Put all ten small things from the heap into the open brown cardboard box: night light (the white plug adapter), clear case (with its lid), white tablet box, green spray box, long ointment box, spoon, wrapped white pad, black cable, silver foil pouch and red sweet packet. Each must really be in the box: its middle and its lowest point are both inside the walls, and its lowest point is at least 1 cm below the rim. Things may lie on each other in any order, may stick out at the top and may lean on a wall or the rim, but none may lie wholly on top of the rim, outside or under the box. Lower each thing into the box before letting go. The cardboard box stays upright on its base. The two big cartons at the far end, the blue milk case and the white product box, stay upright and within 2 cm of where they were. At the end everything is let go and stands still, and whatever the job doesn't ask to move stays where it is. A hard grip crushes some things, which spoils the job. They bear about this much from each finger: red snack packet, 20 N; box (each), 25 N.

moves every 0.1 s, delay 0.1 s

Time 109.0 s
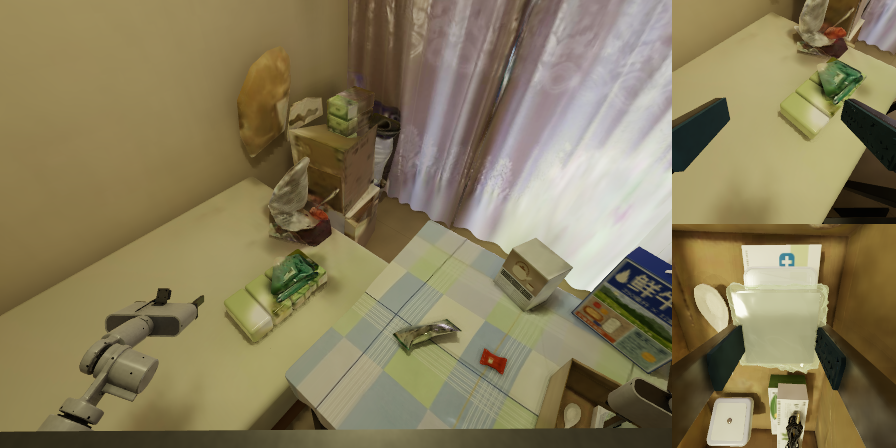C544 R666711301499600500580500440050e626630247 L394684373497565576600504500094e392633243 E500545

hold
hold
hold
R500500500500500499519
R500501500500500499519
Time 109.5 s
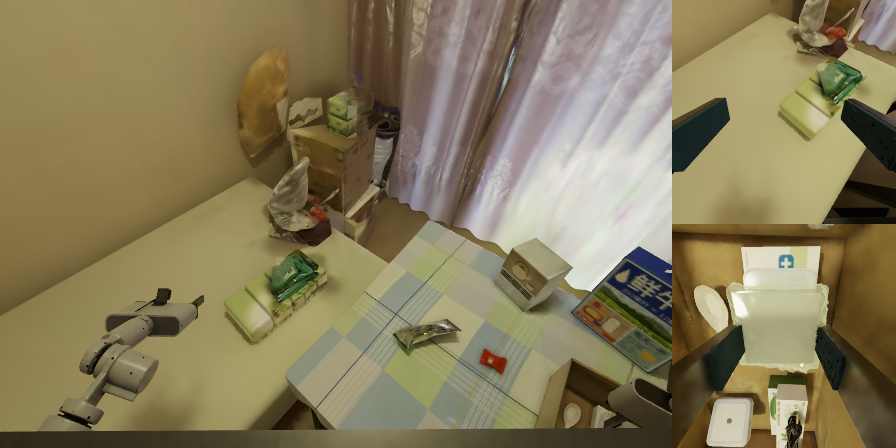C544 R666711301500600500580500440051e626630247 L394684373497565576600504500094e392633243 E500545

R500495500500500500515
R500488500
R500490499
R500496500
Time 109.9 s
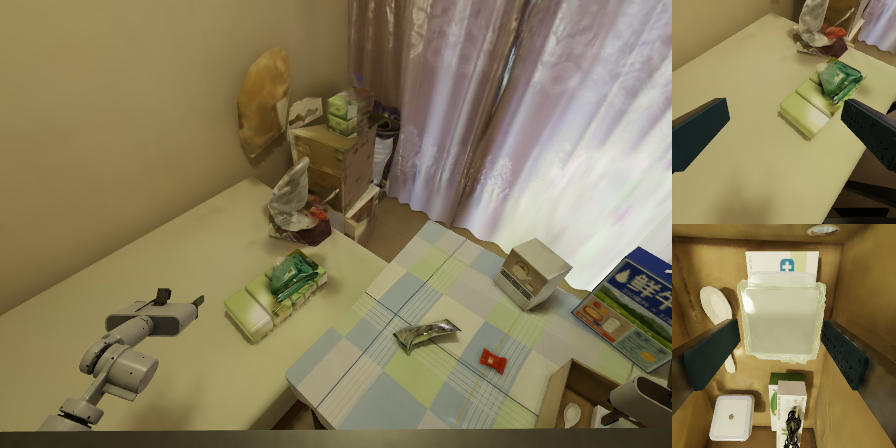C544 R666709302500600500580500440068e626630247 L394684373497565576600504500094e392633243 E500545

hold
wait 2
R494490514501500500500e500499507
R480465547505500502500e502496525
R465436577510500504500e503492544
